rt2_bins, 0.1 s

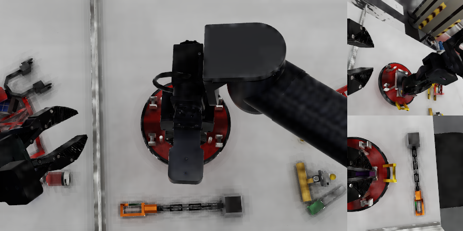R 409 -27 111, -13 1 -99, 12 99 0, 9. L 420 154 211, 51 -64 -57, -84 -26 -47, 36. Camera 203 11 1071, 25 -2 -97, -8 -100 0

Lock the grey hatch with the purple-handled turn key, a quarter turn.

0 128 128 129 128 128 128 255 128 128 128 128 128 128 161
